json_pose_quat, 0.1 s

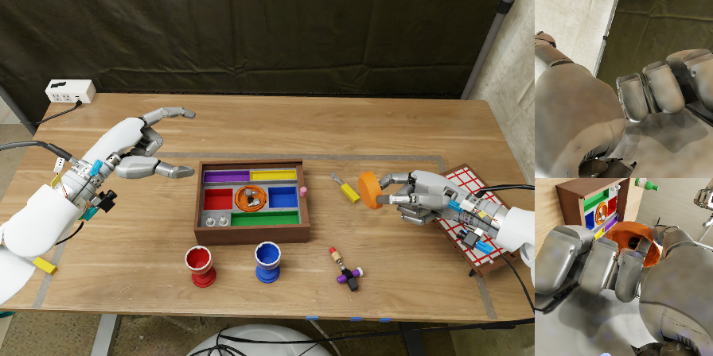R 442 -225 264, -20 96 -17, -82 -7 57, 3, tips -56 -159 221, -54 -169 222, -31 -147 129, -10 -149 125, 9 -156 118. L 482 125 362, 14 -87 -47, 98 5 21, 95, tips -64 112 217, -67 226 217, -20 149 122, 1 151 118, 20 157 110. Camera 26 -13 889, 59 0 -80, -1 -100 0
{"right": {"position": [0.442, -0.225, 0.264], "rotation": [0.236, -0.419, 0.640, 0.599], "gripper": 0.003, "thumb": [-0.056, -0.159, 0.221], "index": [-0.054, -0.169, 0.222], "middle": [-0.031, -0.147, 0.129], "ring": [-0.010, -0.149, 0.125], "little": [0.009, -0.156, 0.118]}, "left": {"position": [0.482, 0.125, 0.362], "rotation": [0.430, 0.627, 0.583, -0.285], "gripper": 0.095, "thumb": [-0.064, 0.112, 0.217], "index": [-0.067, 0.226, 0.217], "middle": [-0.020, 0.149, 0.122], "ring": [0.001, 0.151, 0.118], "little": [0.020, 0.157, 0.110]}}

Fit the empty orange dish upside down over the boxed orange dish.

{"right": {"position": [0.442, -0.195, 0.276], "rotation": [0.252, -0.395, 0.610, 0.640], "gripper": 0.000}, "left": {"position": [0.479, 0.110, 0.359], "rotation": [0.426, 0.663, 0.565, -0.243], "thumb": [-0.064, 0.111, 0.217], "middle": [-0.020, 0.150, 0.122]}}
